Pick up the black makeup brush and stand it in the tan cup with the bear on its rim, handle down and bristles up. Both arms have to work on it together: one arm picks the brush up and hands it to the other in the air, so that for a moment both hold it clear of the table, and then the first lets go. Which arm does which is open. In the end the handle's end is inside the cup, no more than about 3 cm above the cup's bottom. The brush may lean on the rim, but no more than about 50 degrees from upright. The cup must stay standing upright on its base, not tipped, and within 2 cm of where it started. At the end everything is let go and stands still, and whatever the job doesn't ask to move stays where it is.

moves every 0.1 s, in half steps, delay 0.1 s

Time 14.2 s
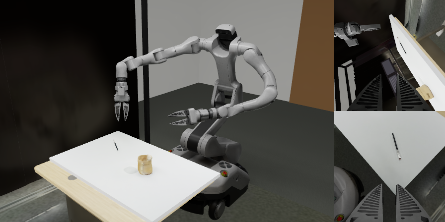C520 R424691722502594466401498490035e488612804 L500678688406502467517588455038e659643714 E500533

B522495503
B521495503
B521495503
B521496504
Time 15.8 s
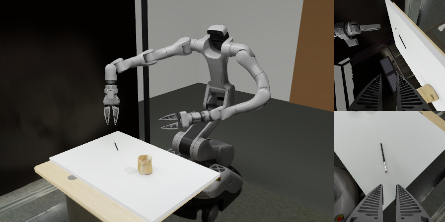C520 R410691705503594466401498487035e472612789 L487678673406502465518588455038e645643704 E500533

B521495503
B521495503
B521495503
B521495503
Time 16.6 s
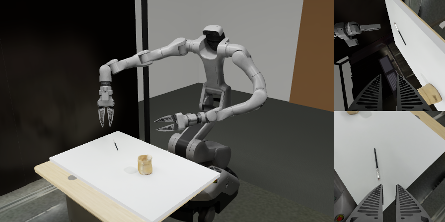C520 R403691697503594466401498486035e464612781 L480678666407502464519588455038e638643698 E500533

B521495503
B522496503
B522496503
B522496503
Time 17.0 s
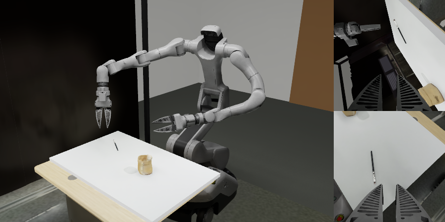C520 R399691692503594466401498485035e460612777 L477678661407502463519588456038e635643695 E500533

B521495504
B521495504
B521495504
B521495503
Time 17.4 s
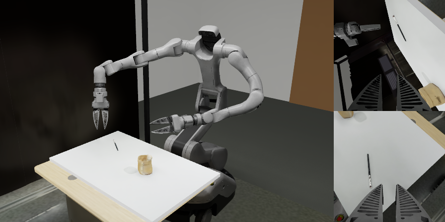C520 R396691688503594466401498485035e456612773 L474678658407502462519588456038e632643693 E500533

B521495503
B521495503
B521495503
B521495503
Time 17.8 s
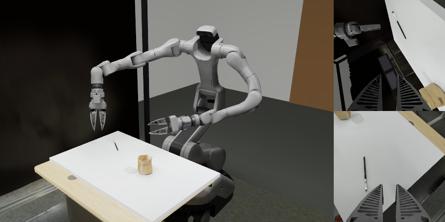C520 R393691684504594466401498484035e453612770 L471678654408502462520588456038e628643690 E500533

B521495503
B521495503
B521495503
B517496503
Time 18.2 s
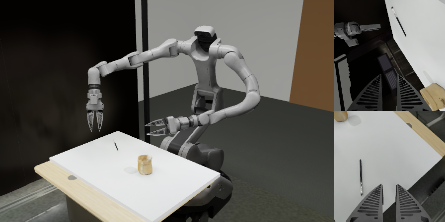C520 R390691680504594466401498483035e449612766 L468678650408502461520588456038e625643688 E500533

B512497502
B507498501
hold
hold
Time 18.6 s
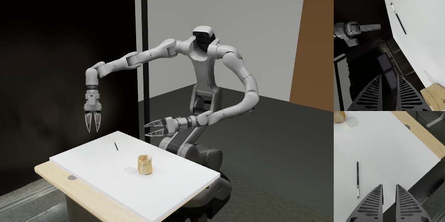C520 R388691677504594466401498483035e447612764 L466678648408502461520588456038e623643686 E500533

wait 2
R517510492501498502500e501506502
R562536475506492501500e507518502
R620574466510484497500e514532499
R660592468513480497500e520542500
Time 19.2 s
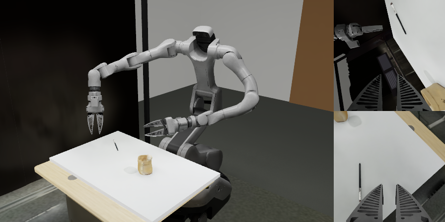C520 R402699671505595469403498476035e448616764 L466678648408502461520588456038e623643686 E500533

R663590483515480496500e520542503
R622570502512486496500e514530502
R555534506506494498500e507514502
R516514508
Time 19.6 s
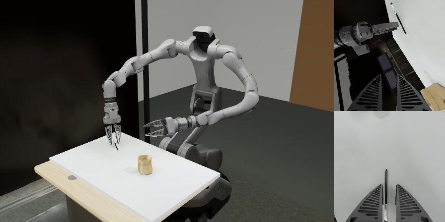C520 R421708669509596475405501468035e450620764 L466678648408502461520588456038e623643686 E500533

R503510508
R503510508
R502508506
R502508506
R501506504
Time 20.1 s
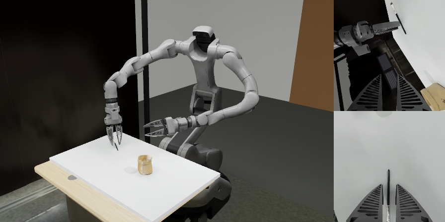C520 R422709670509597476405501468035e450620764 L466678648408502461520588456038e623643686 E500533

R501504504
hold
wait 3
R503504500500500500493
R503508500500500500493
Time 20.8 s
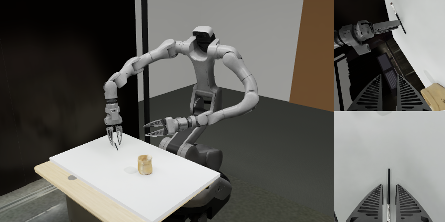C520 R422710670509597476405501468032e451621764 L466678648408502461520588456038e623643686 E500533

R502508499
R502506499
R500504497
R502504496
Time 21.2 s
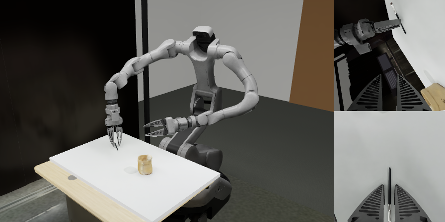C520 R422712671509597477405501468027e451621764 L466678648408502461520588456038e623643686 E500533

R501504494
R501504494
R501504494
R500500500
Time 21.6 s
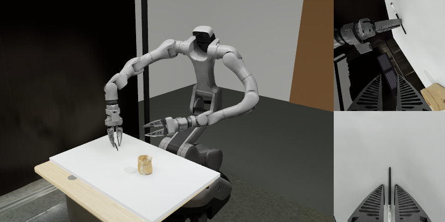C520 R422712671509597476405501468027e451622764 L466678648408501461520588456038e623643686 E500533

hold
hold
hold
R500502497500500500487
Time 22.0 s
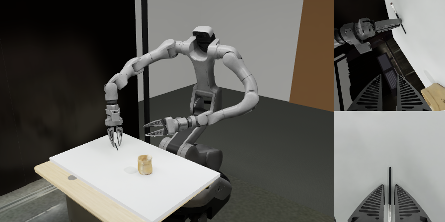C520 R422712671509597476405501468027e451622765 L466678648408501461520588456038e623643686 E500533

R500506497500500500487
R499502498500500500493
R497500500
hold
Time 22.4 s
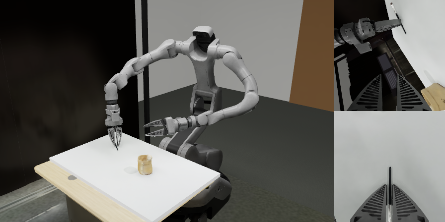C520 R422712671509597476405501468013e451622765 L466678648408501461520588456038e623643686 E500533

hold
hold
R500500497
R502502499
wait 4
R499504498
R499504498
hold
hold
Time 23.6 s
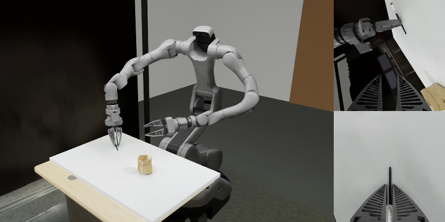C520 R422712671509597476405501468013e451622765 L466678648408501461520588456038e623643686 E500533

hold
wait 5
R500504500500500500487
R500504500500500500487
R500502500500500500495
